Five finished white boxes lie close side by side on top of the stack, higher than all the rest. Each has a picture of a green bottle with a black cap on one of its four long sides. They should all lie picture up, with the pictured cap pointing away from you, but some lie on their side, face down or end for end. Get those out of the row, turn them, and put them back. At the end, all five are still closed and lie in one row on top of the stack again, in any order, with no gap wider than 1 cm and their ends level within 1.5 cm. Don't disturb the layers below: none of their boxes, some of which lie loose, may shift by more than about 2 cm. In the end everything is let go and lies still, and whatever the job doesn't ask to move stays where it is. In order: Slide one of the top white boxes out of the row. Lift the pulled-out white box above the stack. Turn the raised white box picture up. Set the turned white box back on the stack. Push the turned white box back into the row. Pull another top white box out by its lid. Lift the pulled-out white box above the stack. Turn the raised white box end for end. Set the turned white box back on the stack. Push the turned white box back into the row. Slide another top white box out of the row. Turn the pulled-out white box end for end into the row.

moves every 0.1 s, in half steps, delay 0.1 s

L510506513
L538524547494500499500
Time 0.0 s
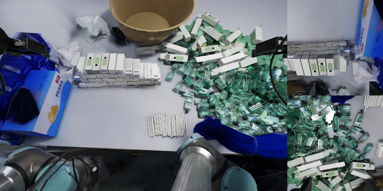C565 R595585325500588547400499502087 L414587327501589546400500502087

L579552593490498498500
L629590642481498497500
L677628677477496497500
L652612645481496497500
L679642649480496499500
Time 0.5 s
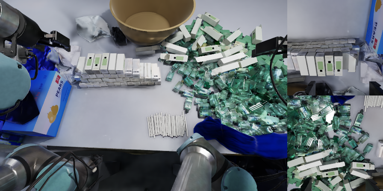C565 R595585325500588547400499502087 L427596342502592540400501501087

L633608603486496500500
L658636605484496500500
L671656599482496503500
L639628578486496502500
L638632566486496502500
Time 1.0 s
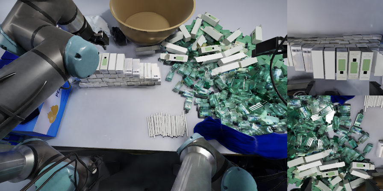C565 R595585325500588547400499502087 L451616360501595531400501499087

L609606548490498502500
L578576531492498501500
L549548519
L528526510
L515512506
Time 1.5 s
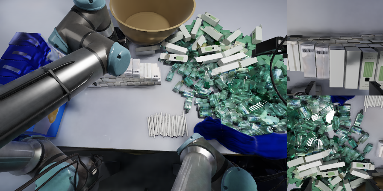C565 R595585325500588547400499502087 L465630367500597526400500497087

L507504503
L504502501
hold
hold
hold
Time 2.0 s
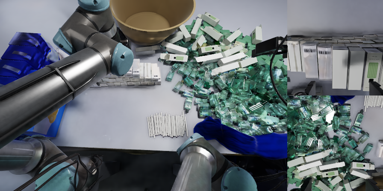C565 R595585325500588547400499502087 L467632367500597525400500497087

hold
hold
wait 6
R490506503504494497500 L499508494500500502460
R483510509507488493500 L500516486500500502460
R474514512513484490500 L499524480500500500460
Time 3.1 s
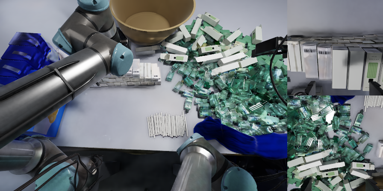C565 R595585325500588547400499502087 L467632367499597525400500497087

R468516515514480488500 L502528475
R464518516516478487500 L502532473500502500460
R462520516516478487500 L502532473502502500460
R462520516516478487500 L502532471502502500460
R462520516516476485500 L502532471502502500460
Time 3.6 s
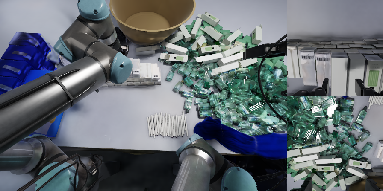C565 R590588327500585553400505492087 L466636363499597525400500498040

R462520516518476485500 L502532471500500500467
R462520516518476485500 L504534471500500500482
R462520516518476485500 L504534471500500500492
R462520516518476487500 L504534473500502500493
R462520516516478487500 L502534473500502500513
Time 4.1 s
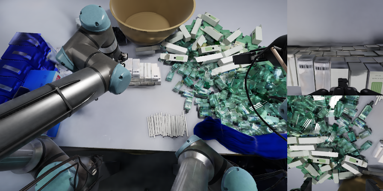C565 R585591330500580560403513482087 L466641359499597526400500498001

R462520516516478487500 L502534473500502500514
R462520516516478485500 L502534473
R460520516516476485500 L502534473
R460520516518476485495 L503536477502500500487
R460520516518476485495 L503538481502500500486
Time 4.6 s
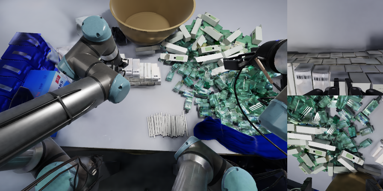C565 R579594332497574567407523471087 L466646355499597525400500499014

R460520516518476485494 L502540488502500500486
R462520516516476487490 L503542491500500500486
R462520516516476487500 L501544496
R462520516516476487500 L502546500
R462520516516478485500 L502538512
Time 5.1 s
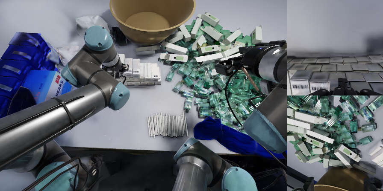C565 R573597335494569572413532462080 L466652353499597526400500499000

R460520516518478485500 L503530522
R460520516518478485500 L503520532
R460520516518476485500 L502510538
R460520516516476487500 L503504544
R462522516516476487500 L501502546
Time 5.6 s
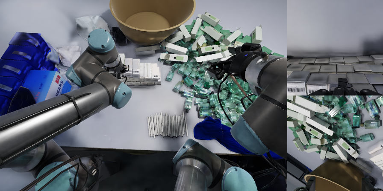C565 R567600337490562577421542456077 L466657356499597525400500499000

R462522516516476487500 L501500548
R462522516516476487500 L501500548
R462522516516476485500 L502500536
R460520516516478485500 L502500526
R460520514516478485500 L502500516
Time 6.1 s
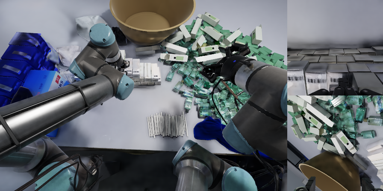C565 R562603340484557581430551450077 L466657362499597525400500499000

R460520514516478487500 L503498510
R467518511515480490500 L503488504
R473514510511484492500 L502476498
R481512507509488493500 L501466494
R485508506507490495500 L503456491
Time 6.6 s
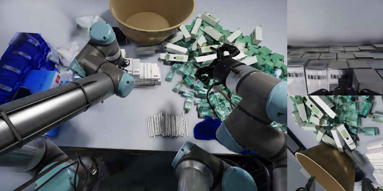C565 R557606342479551583439559448077 L466656363499597525400500499000

R487508506505492495500 L502452490
R488506504505492495500 L502450490
R488506504505494495500 L502450488
R490506503504494497500 L502458490
R490506503504494497500 L503464504
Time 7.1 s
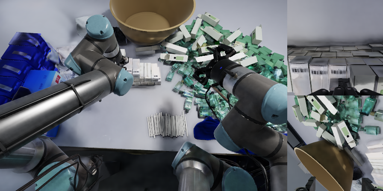C565 R555607342477549584442562447077 L466649362499597525400500499000

R488506504504494497500 L502468516
R488506504505494495500 L502470528
R487506506505492495500 L502472536
R487508506505492495500 L500474538
R487508506505492495500 L500474540
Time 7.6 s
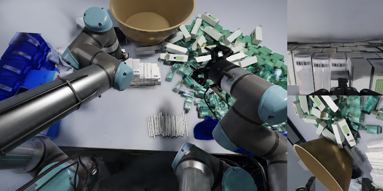C565 R553608343475548584445565447077 L467644364499597526400500499000

R486508504505492495500 L500474542500500500524
R488506504506494497500 L500474542500500500524
R488506504504494497500 L500474542500500500524
R488506504504494497500 L500474542500500500523
R488506504504494497500 L500474542500500500508
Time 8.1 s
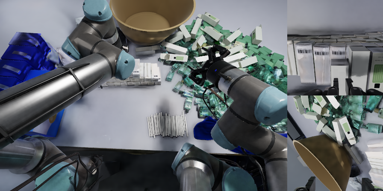C565 R551609344473546584449567447077 L467640370499597526400500499019

R490506503504494497500 L500474540
R490506503504494497500 L500476538
R490506503504494497500 L500478536
R492504503504496497500 L501480532
R492504503504496497500 L501482530500500500536
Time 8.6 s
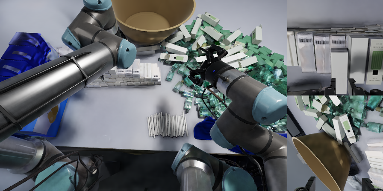C565 R550610344471545584451569446077 L466636376499597526400500499023

R492504503504496497500 L500484526500500500536
R492504503504496497500 L500486524500500500536
R492504503504496497500 L501486522500500500535
R492504503 L501488520500500500520
R494504503502496498500 L501488518500500500505
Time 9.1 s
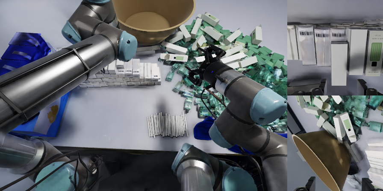C565 R549610345470544585453570447077 L466634380499597526400500499054

R494504501 L501490518
R494502501502496498500 L500492516
R494502501 L500492514
R496502501 L502492512
R496502501 L502494512
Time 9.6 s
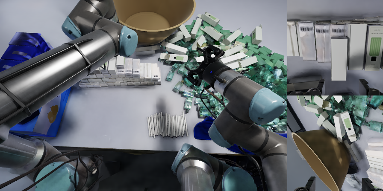C565 R548611345469544585455571447077 L466632383499597526400500499059

R496502501502498498500 L502494510
R496502501 L502496510
L501496508
R498502502 L501496508
L501496508
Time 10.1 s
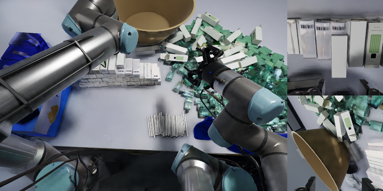C565 R548611345469543585456572447077 L466632384499597526400500499059

R498502502502498500500 L501496508
L501496508
L501496506
L501496506
R500500500 L501496506
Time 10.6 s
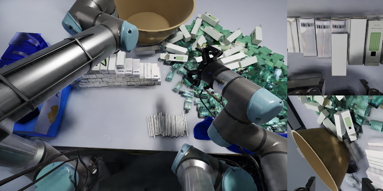C565 R547611345468543585457573447077 L466631385499597526400500499059

R500500500 L501496508
L501496506
L501498504
hold
hold
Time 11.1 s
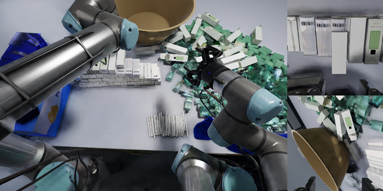C565 R547611345468542585457573447077 L466630386499597526400500499059

hold
R490506503503494495490 L501510504
R483510507507488493490 L501522508
R475514510511484490490 L500530512
R469516511513482490490 L500538514
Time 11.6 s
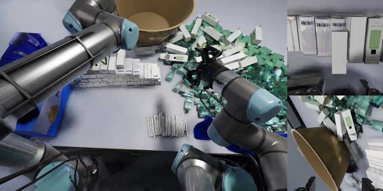C565 R547612346467542585458574447075 L467631387499597526400500499059

R467518511514480488495 L500542514
R465518511514480488500 L500544514
R465518511514480488500 L500544514
R463518512514480488500 L498544514
R463518512514478488500 L498544514
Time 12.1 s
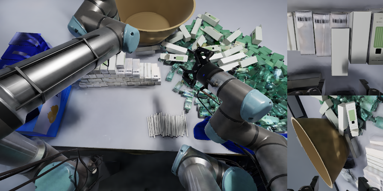C565 R542614348461538584468580449067 L467637389499597526400500499059

R463518512514478488500 L498544514
R463518512514478488500 L500544514
R463518512514478488500 L500544514
R466518513514480488500 L500546512
R466518513514480488500 L500546510
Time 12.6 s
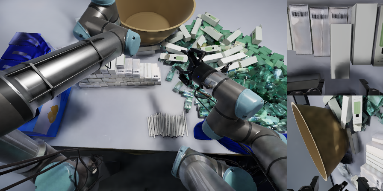C565 R537617349454535582479585452067 L467643391499597526400500499059

R466518513516480487500 L499546508
R466518513516480487500 L499546506
R464518514516478487500 L499546504
R464516514516478487500 L498548502
R463516512514478488500 L500548502
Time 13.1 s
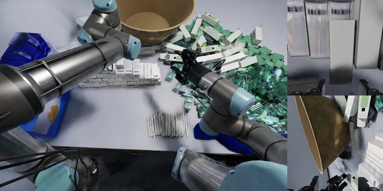C565 R532620352448532579489590457067 L466650393499597526400500499059

R465516511514478488500 L500548500
R465518511515480490500 L500536500
R466518513515480490500 L500524500
R466518513517480489500 L500516498500500500460
R466518513516480487500 L500510498500500500460
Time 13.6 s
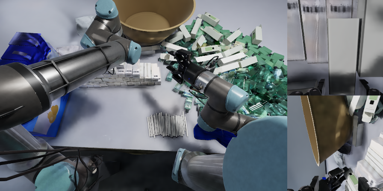C565 R527623353442530576498593462067 L466656393499597526400500499059

R466518513516478487500 L500506498500500500460
R465518511514478488500 L500504498
R465518511514478488500 L500502500500500500460
R463518512514480488500 L500502498500500500460
R463518512514480488500 L500502498500500500460
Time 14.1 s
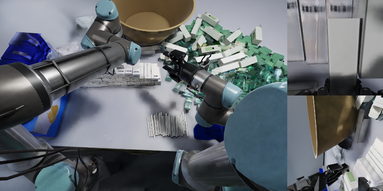C565 R522626355435527571508595471067 L466656393500597526400500499041

R464518514516480487500 L500502498500500500460
R469514511513482490500 L500490498
R475512510511486492500 L500478498
R481508507509488493500 L500466498
R485508506507490495500 L500454500
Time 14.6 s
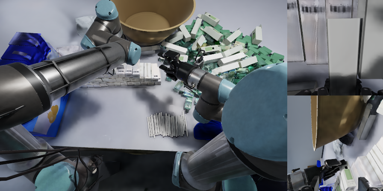C565 R517628357430527567516596478067 L466656393499597526400500499041

R484506504507490495500 L500446502
R486506504505492495500 L500452502
R484500504504494497500 L500450500500496498490
R484494504502494498500 L499450496498492498490
R483490505502494500500 L501448494498488498490
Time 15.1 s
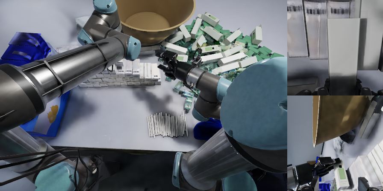C565 R515629358428526564519597482067 L466650393499597526400500498041

R481488505 L501446494498484498490
R483486505 L501454494498486498490
R477480506502494500500 L502454490495474497490
R471476507500492500500 L502454484493464495490
R465470507500490500500 L501452478489452494490
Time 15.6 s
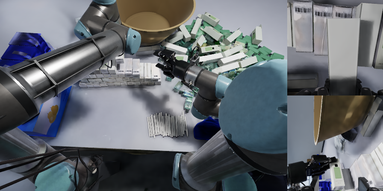C565 R512628358427526563520597483067 L466643392498597524400501490041

R459468510500488500500 L502450473489444492490
R457466511500488500500 L502448471487440492490
R455464511502488500500 L502448471486438490490
R455464511502488500500 L503448469486438490490
R455462509502488500500 L503448469486438490490
